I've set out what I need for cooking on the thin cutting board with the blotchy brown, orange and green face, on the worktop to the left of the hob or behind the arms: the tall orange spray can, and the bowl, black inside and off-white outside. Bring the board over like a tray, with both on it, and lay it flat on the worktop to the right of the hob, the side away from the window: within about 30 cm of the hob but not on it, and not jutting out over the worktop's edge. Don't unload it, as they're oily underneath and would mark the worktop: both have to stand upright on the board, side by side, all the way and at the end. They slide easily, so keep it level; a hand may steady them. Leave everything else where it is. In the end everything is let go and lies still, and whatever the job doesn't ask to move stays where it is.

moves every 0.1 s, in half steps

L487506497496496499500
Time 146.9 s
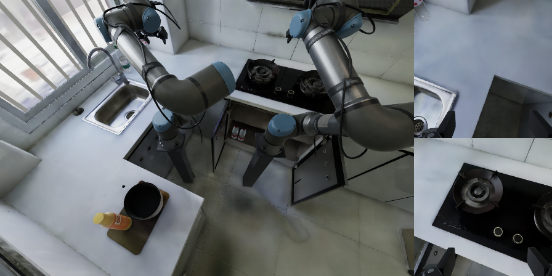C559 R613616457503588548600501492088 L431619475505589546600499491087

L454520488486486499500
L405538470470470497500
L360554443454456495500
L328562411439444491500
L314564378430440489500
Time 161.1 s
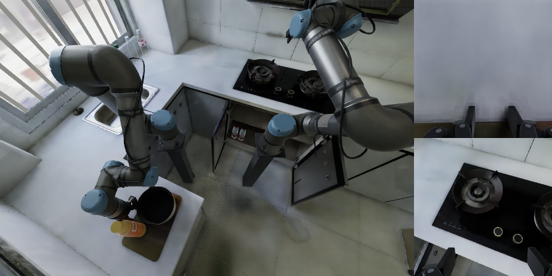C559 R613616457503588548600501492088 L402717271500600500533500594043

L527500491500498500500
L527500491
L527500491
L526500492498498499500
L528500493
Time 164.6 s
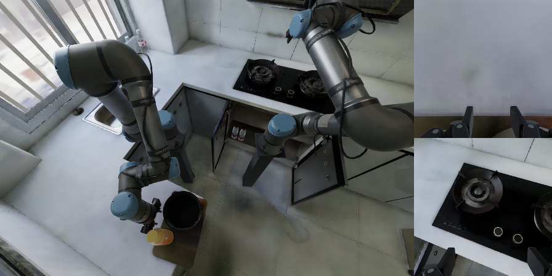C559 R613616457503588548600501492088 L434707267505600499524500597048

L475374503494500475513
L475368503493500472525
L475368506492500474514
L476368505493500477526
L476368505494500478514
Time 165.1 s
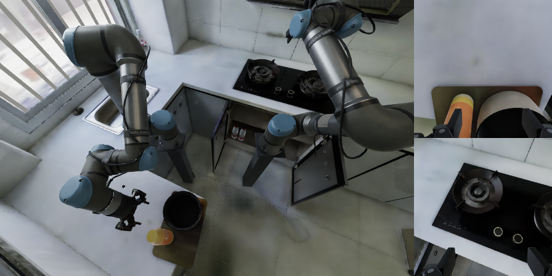C559 R613616457503588548600501492088 L428678268524597494524500597078

L476372505495500481513
L478374506496500482500
L485396503497500488500
L486414502497500490500
L494456501
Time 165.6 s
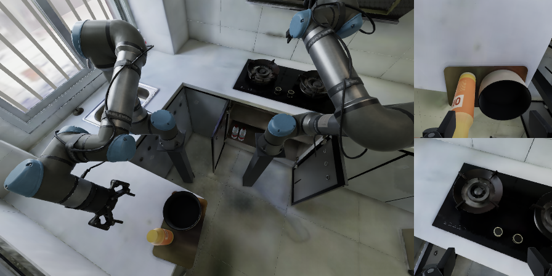C559 R613616457503588548600501492088 L424655269535593492524500597087

L497478500
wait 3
R510502500498502499500
R536506500496506495500
R572514498491512488500
R613522491483520482500
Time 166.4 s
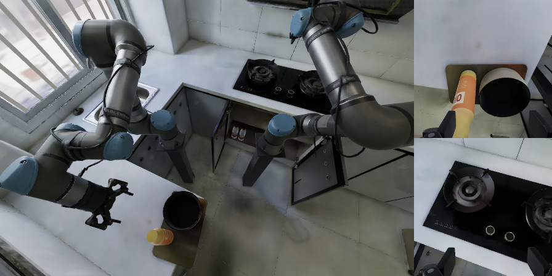C559 R621617457509589545599497488088 L424653269535593491524500597087

R647530479477524477500
R676534461473528477500
R695538436467530477500
R706540408460534480500
R710542381455534483500
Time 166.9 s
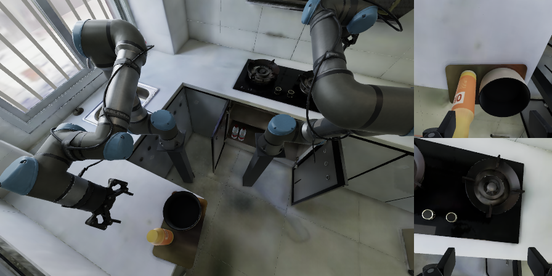C559 R662626443532593516592474469088 L424653269535593491524500597087

R703542353453534489500
R690542331452532496500
R668540314453530502500
R643538307457528507500
R616534309461524508500
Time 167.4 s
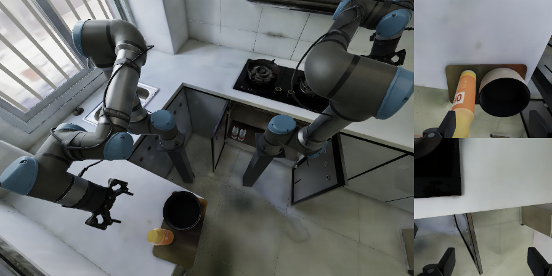C559 R701635404532591475583460460088 L424653269535593491524500597087

R591530322466522512500
R564526347473518512500
R543520382481514511500
R524512425490508507500
R510504467495502504500
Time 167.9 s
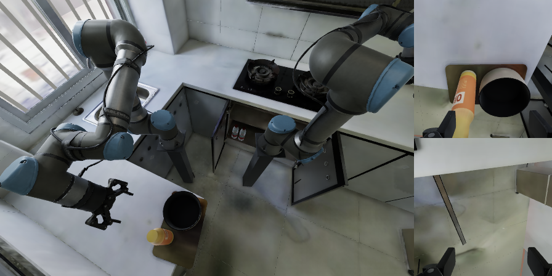C559 R713639376521588457581459458088 L424653269535593491524500597087

R503500492
hold
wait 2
R503502490497502500500
R507510458494506505500
R514520413486510512500
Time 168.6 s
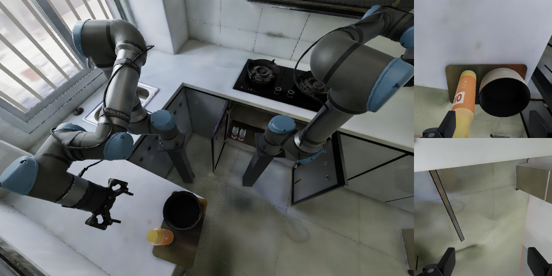C559 R714640371519587453581460458088 L424653269535593491524500597087

R515530363483514519500
R511538322477518527500
R497544284476522535500
R477550253476524542500
R449554231479526547500
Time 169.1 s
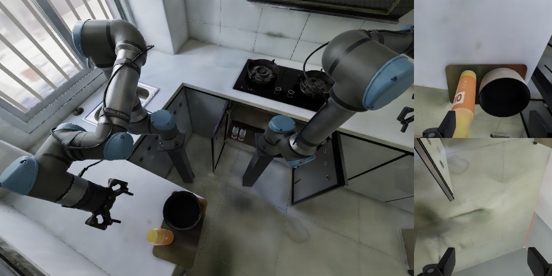C559 R713650326489578438583473451088 L424653269535593491524500597087

R419556221484528553500
R388558222491530558500
R357558232497530560500
R330558249504530561500
R313556274512530557500
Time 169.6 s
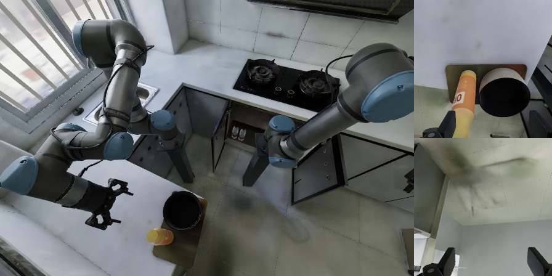C559 R684663266443559443574507434088 L424653269535593491524500597087

R304554302517530553500
R307550334520526546500
R320544367521522539500
R344536401520520530500
R378528432517516523500
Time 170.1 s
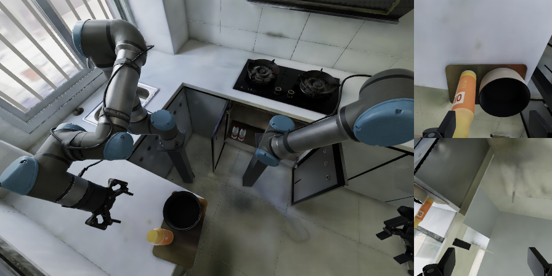C559 R644673233418544464553539425088 L424653269535593491524500597087

R423518459511510516500
R466508482505504506500
R492502497
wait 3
R486502495502502501500
R451510478507506508500
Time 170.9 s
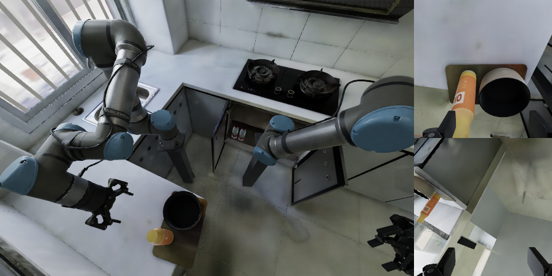C559 R635674229414541469548545425088 L424653269535593491524500597087

R397522457515512517500
R341536441525518524500
R292548436534524528500
R250556445544528531500
R217564462553532530500
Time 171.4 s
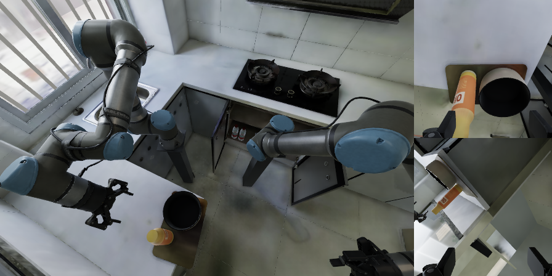C559 R593684217404527492525570433088 L424653269535593491524500597087

R192570488558534527500
R299548500538524516500
R296550520540524513500
R273558543548528509500
R296552543542524507500
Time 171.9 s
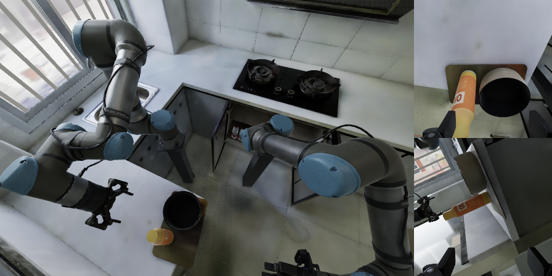C559 R538697220403512522502592461088 L424653269535593491524500597087

R313552556540524503500
R312554575543524500500
R258572609555532497500
R306560606546528495500
R356548589534522496500
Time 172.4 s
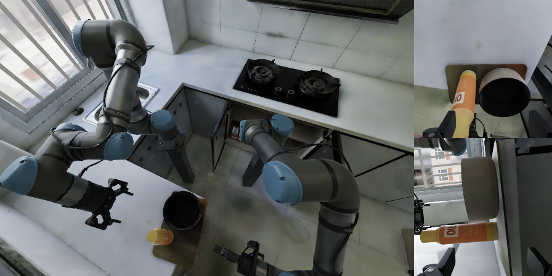C559 R495709239410502543499600494088 L424653269535593491524500597087

R413530557521514496500
R462516526510506497500
R490506507
hold
hold
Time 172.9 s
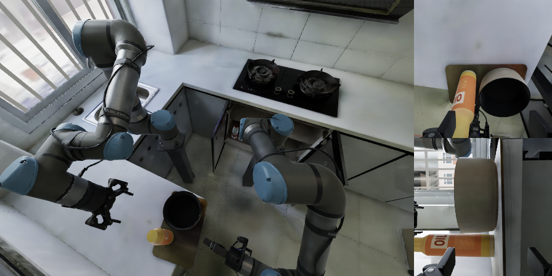C559 R487712244412500547500600500088 L424653269535593491524500597087

hold
R489506504500500500467
R478510509500500500467
R471512511500500500467
R471512511500502500483
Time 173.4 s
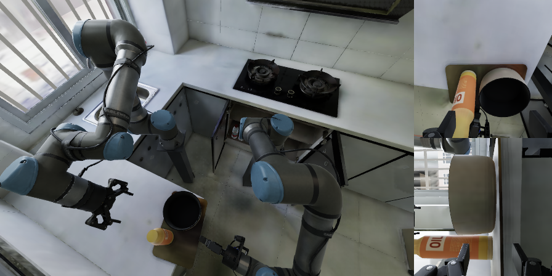C559 R484713246412500547500600500055 L424653269535593491524500597087

R471514511
R480510507
R480508510500500500476
R479506511500500500475
R471508515500500500476
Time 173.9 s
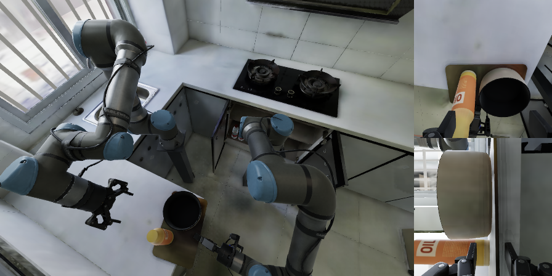C559 R478715248412500548500600500034 L424653269535593491524500597087

R471508515500500500492
R476506515
R481504511500500500493
R487502507500500500493
R492502504500500500470
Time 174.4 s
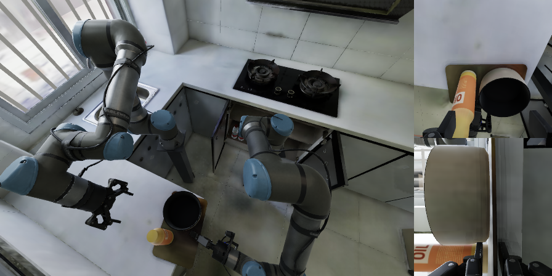C559 R474716251412500548500600500022 L424653269535593491524500597087

R496502502500500500477
R500502500500500500478
R500500500500500500493
R500500500500500500494
R500500500500500500494
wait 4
R500494500
R500490500502500504494
R500478500
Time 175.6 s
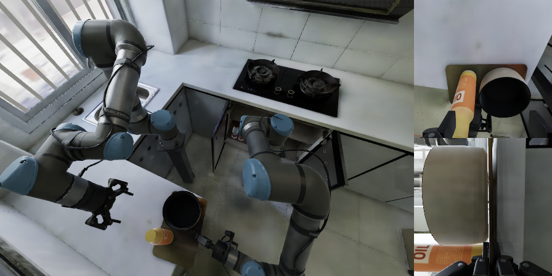C559 R473715251412499548499600501007 L424653269535593491524500597087

R500470500
R503452500
R506436499502502501493
R512416497500506503493
R518406493500508503493
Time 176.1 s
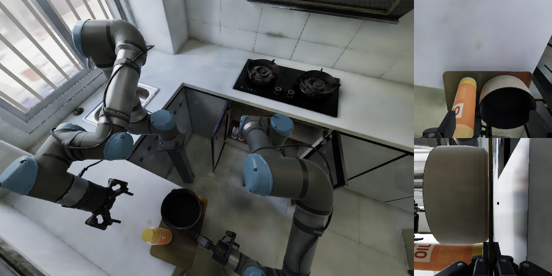C559 R475703251413497550498600502007 L424653269535593491524500597087

R526398489500510503493
R529402489502512501493
R530416490500512503493
R526426492500512500493
R520448493500508500493
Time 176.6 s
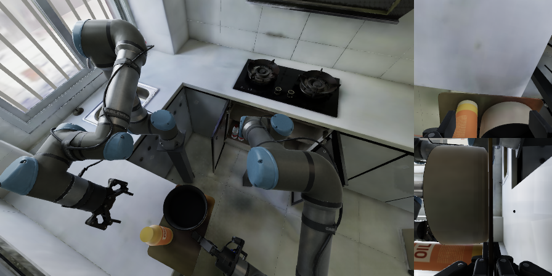C559 R480685249418495557497600503007 L424653269535593491524500597087

R516462495500506500493
R510482497
R504488498
R501494498
R501494498
R501496498
R501496498
R501496498
hold
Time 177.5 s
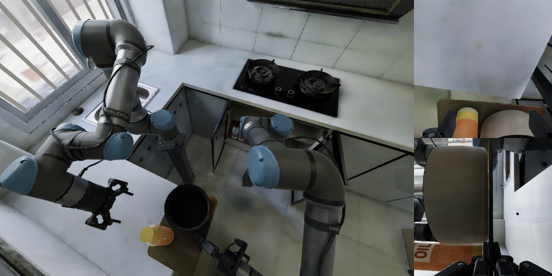C559 R482681249419495559496600503007 L424653269535593491524500597087

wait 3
R508498496
R529492485500494500493
R563484470500486500493
R598476457500476500493
R632472450500468500493
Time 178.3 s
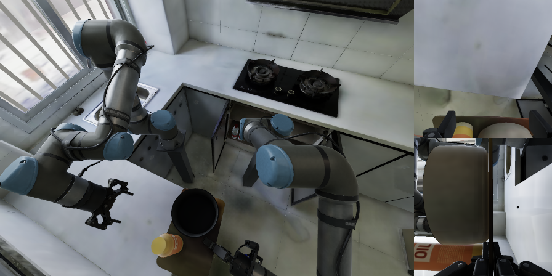C559 R494678243414495550496600503007 L424653269535593491524500597087

R661466447500462500493
R685462453500456500493
R702460463500452500493
R714460480500446500493
R718462498500444500493
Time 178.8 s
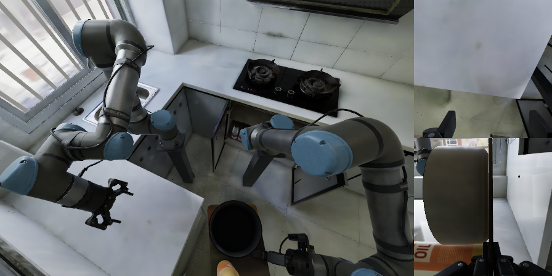C559 R538669234401495516495600501007 L424653269535593491524500597087

R718464518500440500493
R710468535500438500493
R698472554500436500493
R681478566500438500493
R661482576500438500493
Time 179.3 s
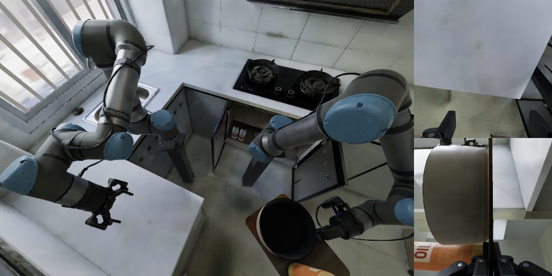C559 R584662245406495467495600499007 L424653269535593491524500597087

R640488580500440500493
R620494580500440500493
R600500577500444500493
R581504569500448500493
R565508560500452500493
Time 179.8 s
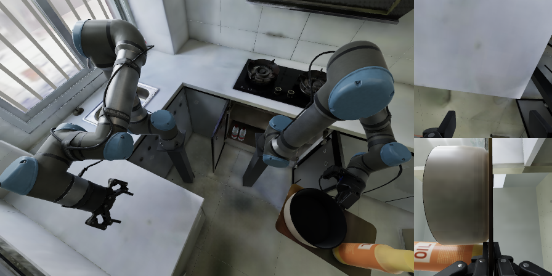C559 R608661262429495430496600497007 L424653269535593491524500597087

R551510552500458500493
R541512542500464500493
R530510533500470500493
R523510523500478500493
R513506513500486500493
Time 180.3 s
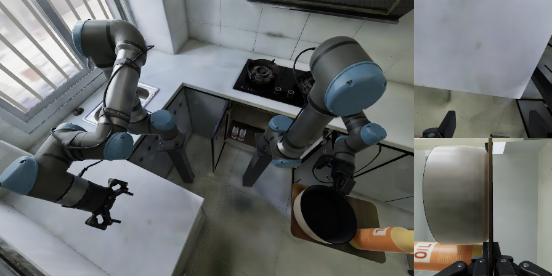C559 R616663270448495414498600496007 L424653269535593491524500597087

R506504505
hold
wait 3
R502504497
R514510491502494501493
R533520480503484500493
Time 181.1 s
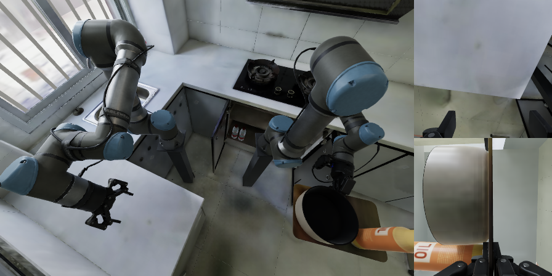C559 R618664269452496413498600496007 L424653269535593491524500597087

R555530471506476499493
R574540463506468499493
R588546461506462499493
R602552462506456499493
R613552468506454499493
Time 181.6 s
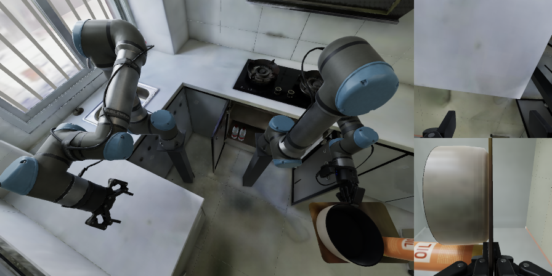C559 R637673261478500402499600500007 L424653269535593491524500597087

R623552474504450498493
R626550483504448498493
R630548494501444498493
R629544506501444498493
R625540518498446499493
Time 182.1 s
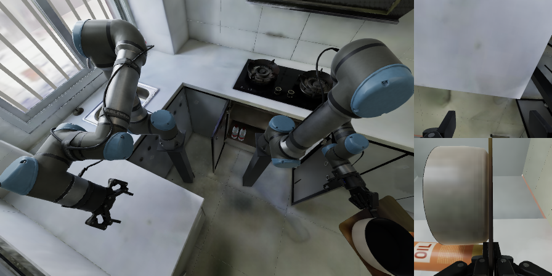C559 R666684260520502402500600502007 L424653269535593491524500597087

R618534527498448499493
R608528537497450498493
R595522540497452498493
R582518545495458496493
R567514541494464498493
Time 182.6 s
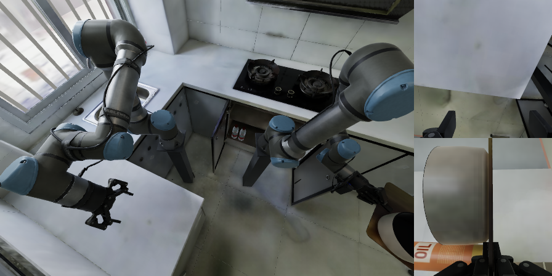C559 R689690268555499416501600500007 L424653269535593491524500597087

R554508539495470496493
R538504529497478498493
R521502519498488499493
R510500507
R504500501
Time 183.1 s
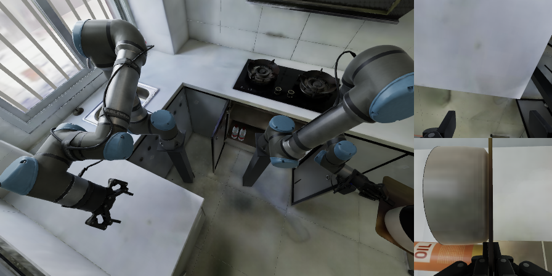C559 R695691273565498424501600498007 L424653269535593491524500597087

hold
hold
R503496500
R503496500
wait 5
R503500502500498500493
R518498509500494500493
R538498519498486499493
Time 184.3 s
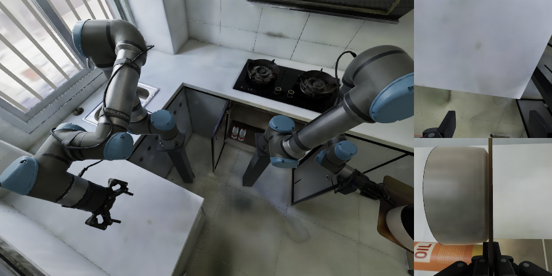C559 R697691274567497426502600498007 L424653269535593491524500597087

R561498532498480499493
R577500544498472499493
R593500556500466500493
R605502567500460500493
R610502579501456498493
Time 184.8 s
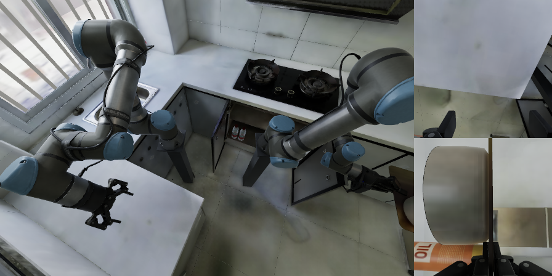C559 R717690286583496444504600498007 L424653269535593491524500597087

R615500590501452498493
R614500605500448500493
R610500612498446499493
R603504622498444499493
R594504627500442500493
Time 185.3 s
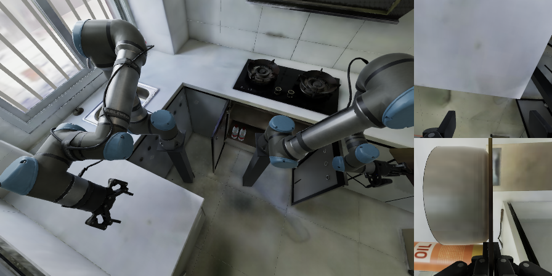C559 R742690311598494483506600499007 L424653269535593491524500597087

R580506632500440500493
R566506634500440500493
R552508630499440502493
R538506628500440503493
R523508621500442503493
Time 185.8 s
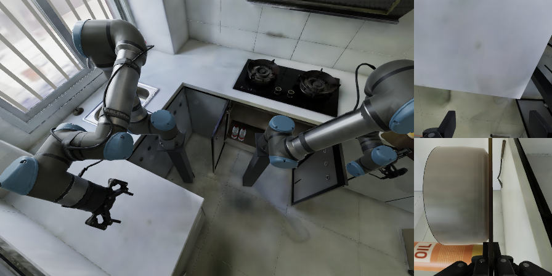C559 R755691341595495530505600501007 L424653269535593491524500597087

R509510613500444503493
R499512603499448502493
R489512593499450502493
R482512579499454502493
R478510569498456503493
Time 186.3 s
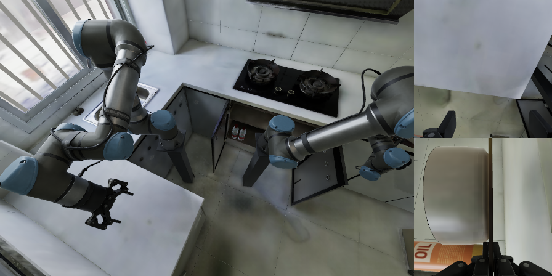C559 R754693362576496565504600502007 L424653269535593491524500597087

R476510555498462503493
R476510545498468503493
R477510533500476503493
R483508522500482503493
R490506513500488503493
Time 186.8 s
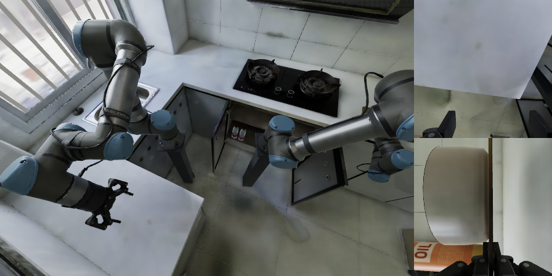C559 R749694371560498580502600502007 L424653269535593491524500597087

R496504505
hold
hold
hold
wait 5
R503542500
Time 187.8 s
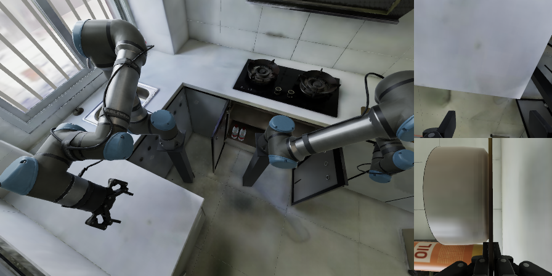C559 R749695371559498581501600502007 L424653269535593491524500597087

R503618500
R500652500
R497600500
R500528500
R502496501
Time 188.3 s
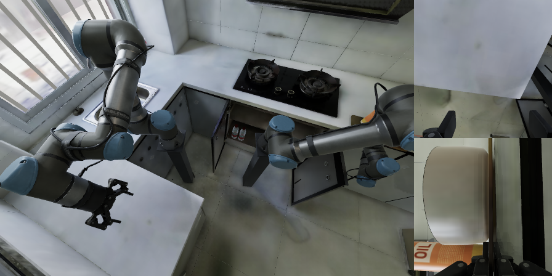C559 R749715371559498581501600502007 L424653269535593491524500597087

R502496501
R502496501
R502496501
R502496501
hold
R500500500
R500502500
R500504500
R500508500
R500510500
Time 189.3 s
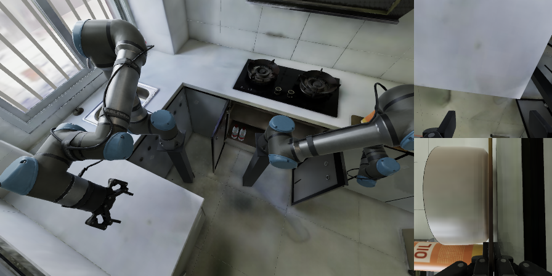C559 R749715371559498581501600502007 L424653269535593491524500597087

R500510500
R500510500
R500510500
R499510502
R497510500
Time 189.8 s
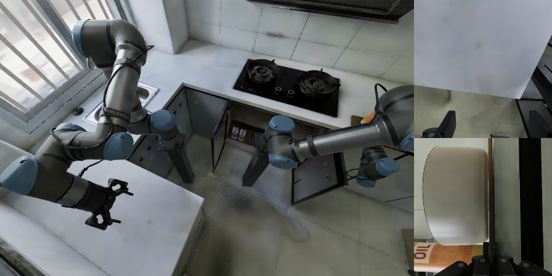C559 R749716371559498581502600501007 L424653269535593491524500597087

R497512500
R497514500
R500500500
R500500500
hold
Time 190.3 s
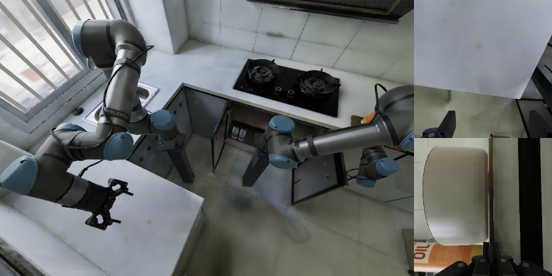C559 R749716371559498581501600502006 L424653269535593491524500597087

hold
R500504500500500500524
R500504500500500500524
R500504500500500500524
R497504500500500500513
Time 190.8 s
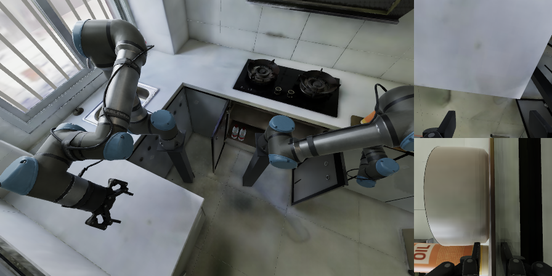C559 R749716371559498581502600501030 L424653269535593491524500597087

hold
hold
hold
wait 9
R504500488488506509500
R507500478478514519500
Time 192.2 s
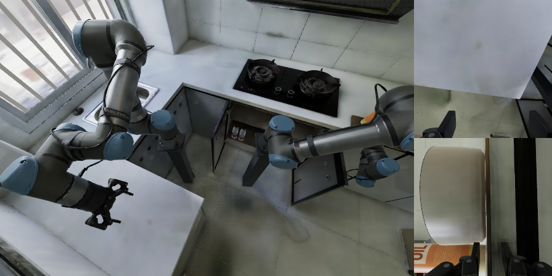C559 R749717371560503580498600498030 L424653269535593491524500597087

R510496470469518524500
R509494472470518523500
R510494477472518524500
R508494483473518525500
R507496488472518527500
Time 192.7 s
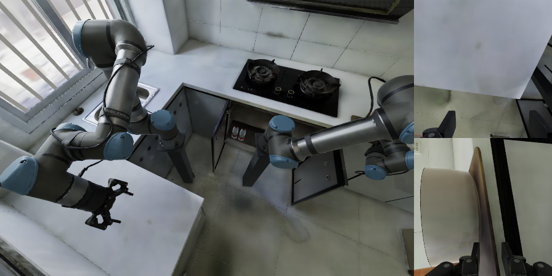C559 R751717365567533566476594477030 L424653269535593491524500597087

R507496490472516527500
R505488494482510517500
R504478498492504507500
R502474501
R505474504
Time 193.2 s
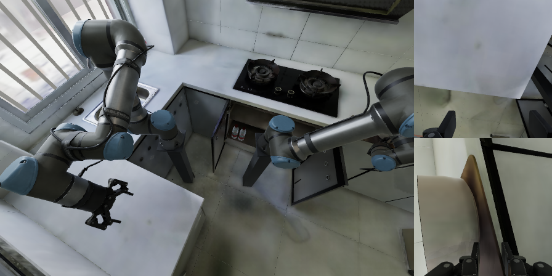C559 R751715364567546558465589470030 L424653269535593491524500597087

R508474509
R510474513
R511476521
R513480525
R511486521
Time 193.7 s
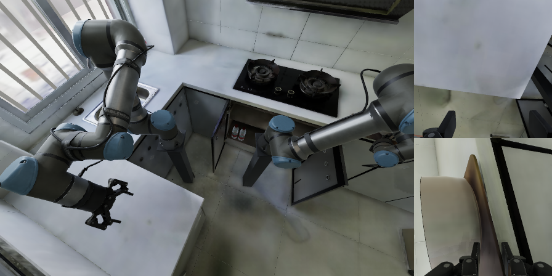C559 R753712368567546559465589470030 L424653269535593491524500597087

R513490520
R513492523
R517492531
R517492531
R518492532
